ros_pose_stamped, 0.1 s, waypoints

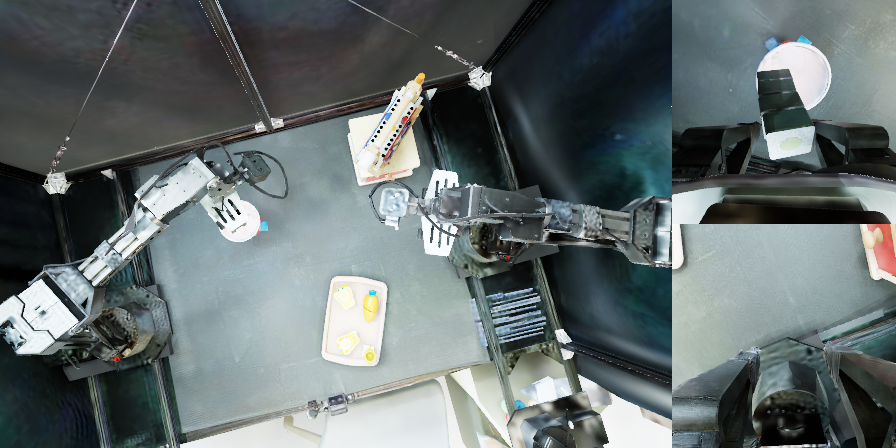R 72 -279 255, 4 10 -99, 92 -39 0, 39. L 199 132 201, -12 17 -98, -92 -40 4, 41. Camera 41 -83 1002, 9 -3 -100, -25 -97 0
right_pose: {position: {x: 0.0725, y: -0.2787, z: 0.2547}, orientation: {x: -0.832, y: -0.552, z: -0.044, w: 0.030}}
right_gripper: {position: 0.0391}
left_pose: {position: {x: 0.1987, y: 0.1317, z: 0.2014}, orientation: {x: -0.831, y: 0.546, z: 0.097, w: 0.041}}
left_gripper: {position: 0.0407}

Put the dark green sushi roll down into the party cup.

right_pose: {position: {x: 0.0715, y: -0.2785, z: 0.2547}, orientation: {x: -0.835, y: -0.548, z: -0.043, w: 0.029}}
right_gripper: {position: 0.0399}
left_pose: {position: {x: 0.1901, y: 0.1286, z: 0.2033}, orientation: {x: -0.827, y: 0.550, z: 0.103, w: 0.045}}
left_gripper: {position: 0.0000}
